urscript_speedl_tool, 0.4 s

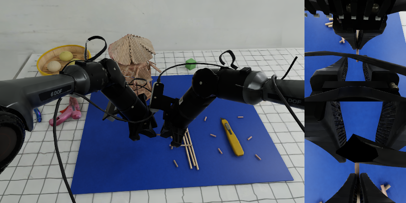R 35 465 289, -39 92 2, 11 2 99, 3. L -3 458 298, 49 87 -7, -11 -3 -99, 25. Camera 535, 0 75 66, 100 0 0

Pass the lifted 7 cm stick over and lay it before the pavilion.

speedl(in_tool([0.000, 0.000, 0.000, 0.00, 0.00, 0.00]), a=5) # right
rq_move(255) # right
speedl(in_tool([-0.001, 0.000, 0.021, 0.00, 0.00, 0.00]), a=5) # left
rq_move(194) # left
